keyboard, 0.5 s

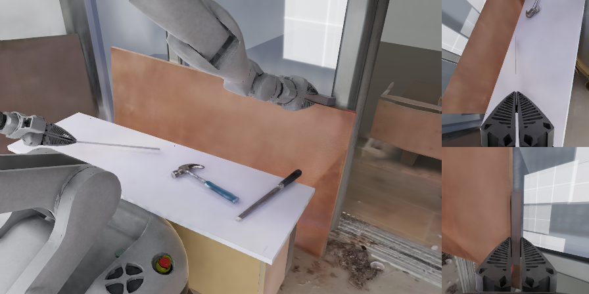R 296 485 1096, 63 40 67, 25 -92 32, 25. L -538 670 1133, 59 60 54, -7 70 -71, 2. Camera 747, 0 52 85, 100 0 0

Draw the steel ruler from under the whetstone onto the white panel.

R> d3 f6 w4 x3 L> d1 f25 w1 x2
